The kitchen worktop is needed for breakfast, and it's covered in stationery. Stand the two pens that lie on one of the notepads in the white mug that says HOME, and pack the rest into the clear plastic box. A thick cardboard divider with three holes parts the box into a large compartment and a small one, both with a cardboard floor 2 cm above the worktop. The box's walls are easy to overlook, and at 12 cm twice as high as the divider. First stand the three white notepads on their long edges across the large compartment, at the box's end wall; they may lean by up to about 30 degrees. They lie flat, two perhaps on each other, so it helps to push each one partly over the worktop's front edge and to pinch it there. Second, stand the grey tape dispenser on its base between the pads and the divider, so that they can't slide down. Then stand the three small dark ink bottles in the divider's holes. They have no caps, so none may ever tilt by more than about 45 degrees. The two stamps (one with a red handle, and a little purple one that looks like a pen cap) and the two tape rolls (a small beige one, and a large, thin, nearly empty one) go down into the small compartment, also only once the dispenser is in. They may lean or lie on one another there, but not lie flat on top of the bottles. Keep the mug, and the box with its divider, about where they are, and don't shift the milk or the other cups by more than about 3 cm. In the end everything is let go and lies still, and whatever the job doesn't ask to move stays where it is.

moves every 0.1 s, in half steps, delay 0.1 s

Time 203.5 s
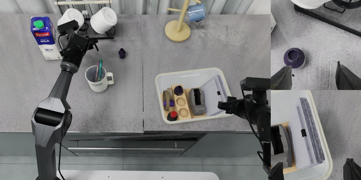C564 R584659318508579561599498490060 L442689394478579557590495543044

L455506493497492511500
L457506492497492511500
L462502494497492511500
L468498495497494511500
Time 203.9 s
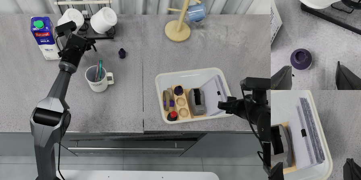C564 R584659318508579561599498490060 L440690393476579556590495544044

L470496496497496511500
L472496495497496511500
L472498495497496511500
L472498495496494509500
L475498496498496508500
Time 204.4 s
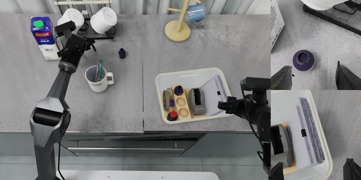C564 R584659318508579561599498490060 L438689393475579556589497545044

L482500496498498505500
L492504498
L496506497
L501504497
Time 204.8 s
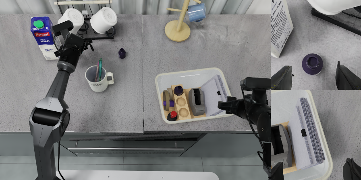C564 R584659318508579561599498490060 L436689393472579555588499547044

hold
hold
L501496502
L501494502
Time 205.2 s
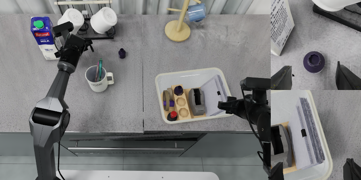C564 R584659318508579561599498490060 L435690392472579554588500547044

L501496502
hold
hold
hold
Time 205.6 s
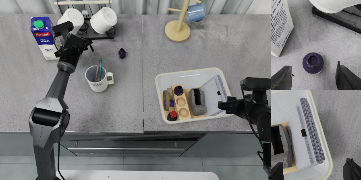C564 R584659318508579561599498490060 L436689393472579555589499546044

hold
L496518514
L492532523502500499500
L492532523
L490538524
L490542519
L489540518
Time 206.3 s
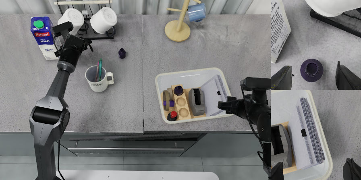C564 R584659318508579561599498490060 L434693396472578556589498546044

L492534514
L492530511
L494528510
L494528510498498501500
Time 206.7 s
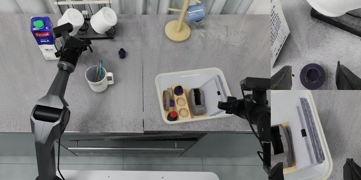C564 R584659318508579561599498490060 L433696398472578556589499545044

L494530510
L494528510497496499500
L495524507
L497516506
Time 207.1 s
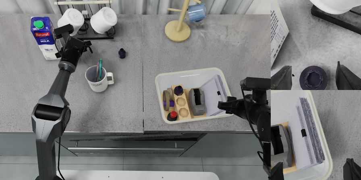C564 R584659318508579561599498490060 L432700399472578555589500545044

L497506504
L499504503501498497460
L500502504501498497460
L500502504501498497470
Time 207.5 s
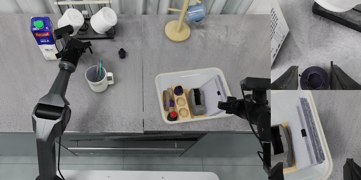C564 R584659318508579561599498490060 L432701399471579555589500546024

L499504503499498498484
L500504500499498498484
L502502499499498498484
hold
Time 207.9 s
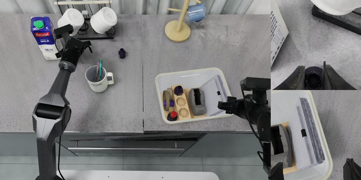C564 R584659318508579561599498490060 L432701400471578555589500546017

hold
hold
hold
L507474492497504502490
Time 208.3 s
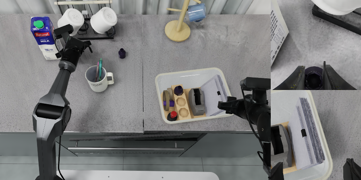C564 R584659318508579561599498490060 L432701399471578555588500547017

L515446487495506503490
L541436486499514503490
L562434488503522501490
L582442491504526500490
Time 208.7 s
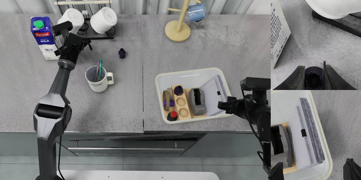C564 R584659318508579561599498490060 L433696398472580553589500546017

L565452493504520500490
L566448491507520501490
L569448489507522501490
L580442487509526500490
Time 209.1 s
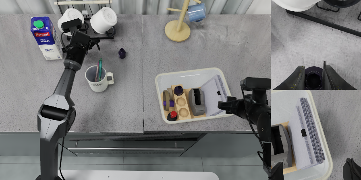C564 R584659318508579561599498490060 L445690397479580556593499536017

L565446489509522500490
L570446486509524500490
L573448482509526500490
L582446479509528500490
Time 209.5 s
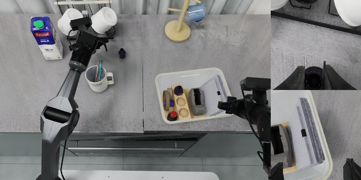C564 R584659318508579561599498490060 L455686395486579560597498526017

L566452483509524500490
L572454481509524500490
L576454476509526500490
L586452473508530498490
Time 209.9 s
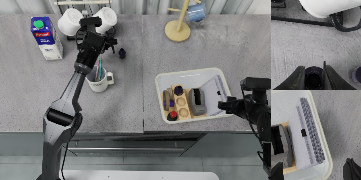C564 R584659318508579561599498490060 L466682392493578562599498514017

L570456477508524498490
L570456474508526498490
L573458471508526498490
L584454467511530499490
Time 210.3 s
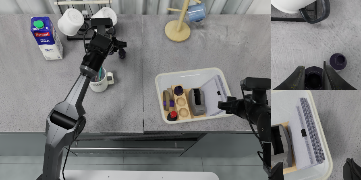C564 R584659318508579561599498490060 L476678388500578563600497502017

L569458473510526497490
L572458469510526497490
L576460464510528497490
L583460460510532497490
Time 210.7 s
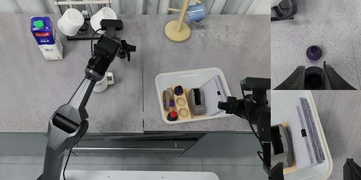C564 R584659318508579561599498490060 L486675383508577563600497490017

L569464468510526497490
L571466467510528497490
L575466462510528497490
L583462456509532495490
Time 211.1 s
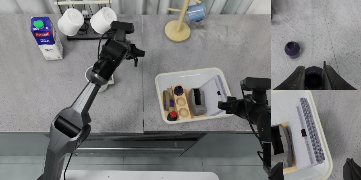C564 R584659318508579561599498490060 L496673378515577562598498478017

L569466464509528495490
L570464461510528494490
L573462455510530494490
L581460448512532493490
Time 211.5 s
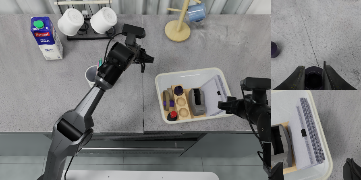C564 R584659318508579561599498490060 L506670372523576560594498466017

L569466459509526492490
L570468456509528492490
L572468453509530492490
L581462443511534491490
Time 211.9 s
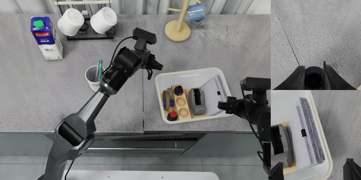C564 R584659318508579561599498490060 L515668365531576558589498454017

L569464455511528491490
L568466450511528491490
L571468447512528489490
L579466440512532489490
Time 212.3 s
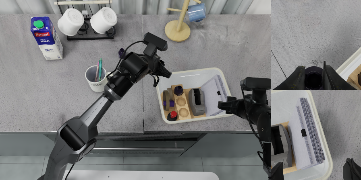C564 R584659318508579561599498490060 L524666357539574555582499443017

L567468451512526489490
L566470447512528489490
L568472441511530487490
L577472432511532487490
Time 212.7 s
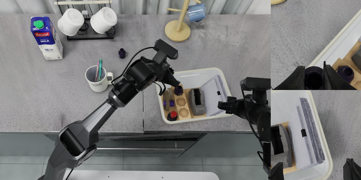C564 R584659318508579561599498490060 L532665349546573551574500433017

L564472446511526487490
L562480442508524489490
L561488436506526490490
L562492431504526491490
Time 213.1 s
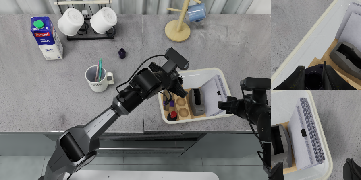C564 R584659318508579561599498490060 L540665341552571547565501424017

L556516448498522497490
L543536471494514501490
L531538490494508501490
L526548497493506504490
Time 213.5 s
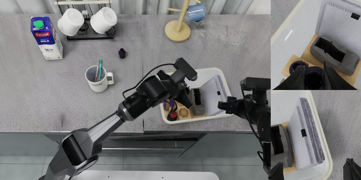C564 R584659318508579561599498490060 L545670334554574540559501419017

L524542498494504501490
L521534497496504500490
L520522495
L518520495498504497490
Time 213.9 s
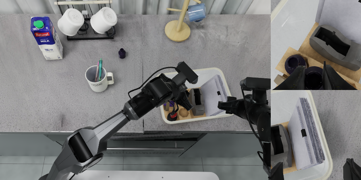C564 R584659318508579561599498490060 L546678334550578538559501419017

L518518495498504497490
L520516495500504496490
L520514495499504494490
L520514495499504494490
